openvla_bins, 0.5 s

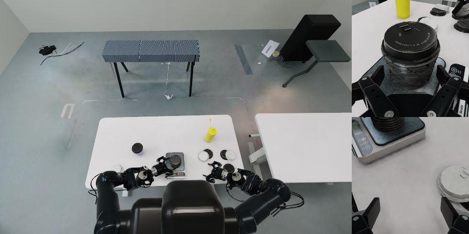R 217 385 1147, -61 6 79, 49 -76 43, 86. L -23 342 1166, 75 -16 64, 51 75 -42, 87. Camera 1252, 1 -49 -87

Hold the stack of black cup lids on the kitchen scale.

176 139 131 119 143 119 255 139 124 133 130 132 125 255
